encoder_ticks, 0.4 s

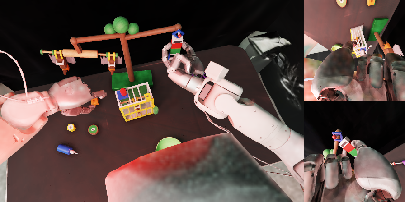R joints 32 -43 56 113 103 -7 11, 538 -147 318, 95 -15 26, -16 -99 0, 29, tips -44 -78 197, -41 -115 198, -23 -78 100, -3 -80 92, 15 -86 82. L joints 134 -47 -61 96 -102 -28 22, 463 155 212, 19 -23 -95, 52 -80 30, 31, tips -44 81 195, -42 120 196, -19 78 98, 0 79 93, 19 85 82. Camera 190 34 806, 35 -10 -93, -27 -96 0
2415,1556,2683,3335,3214,1972,2175,29,-44,-78,197,-41,-115,198,-23,-78,100,-3,-80,92,15,-86,82,3568,1510,1355,3138,886,1732,2302,31,-44,81,195,-42,120,196,-19,78,98,0,79,93,19,85,82

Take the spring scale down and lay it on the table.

2415,1555,2684,3335,3215,1971,2174,0,-44,-78,198,-40,-114,197,-23,-78,100,-3,-80,92,15,-86,82,3539,1400,1339,3037,1011,1752,2283,34,-44,81,195,-42,120,196,-19,78,98,0,79,93,19,85,82
